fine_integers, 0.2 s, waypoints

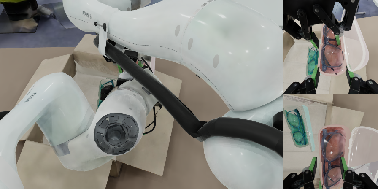R 497 -65 198, -11 -17 -98, -9 -98 18, 53. L 425 -72 196, 79 -5 -62, -7 -100 0, 58. Camera -99 -88 826, 62 -1 -78, -1 -100 0
49695,-6546,19806,29540,-1472,-1483,5284,42478,-7185,19627,27971,-1040,13635,5826

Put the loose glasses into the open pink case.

50066,-6009,22668,29541,-1472,-1479,5276,42474,-7208,19646,27969,-1038,13632,1903
